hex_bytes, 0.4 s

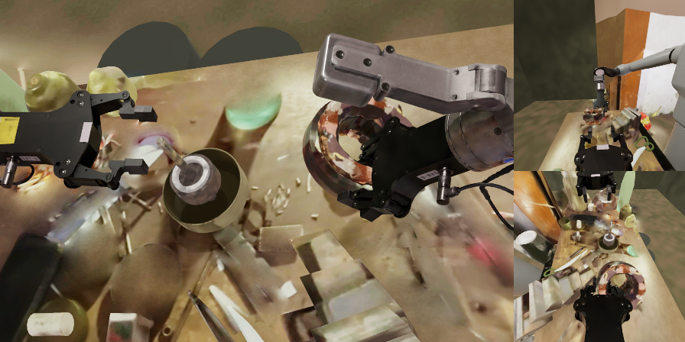R -98 574 296, -78 61 14, 19 2 98, 24. L -281 469 319, 98 19 -10, -11 3 -99, 47. Camera 715, -29 83 47, 95 33 0

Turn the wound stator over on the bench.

A6E6B57788C5B7D7ABFFF8C18897B3874A057EF589
